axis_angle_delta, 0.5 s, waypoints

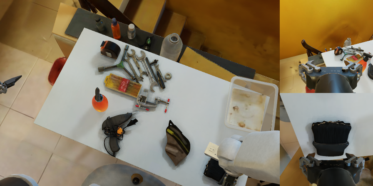R 277 -325 17, -6 -34 -94, 99 -16 -1, 102. L 305 475 273, 79 -28 -55, -34 -94 -1, 102. Camera 151 -9 1089, 26 10 -96, 37 -93 0

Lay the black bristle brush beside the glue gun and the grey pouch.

right position: 0.1 0.1 -1.1; rotation: 0.94 0.14 -0.33 0.1; gripper: 10.2
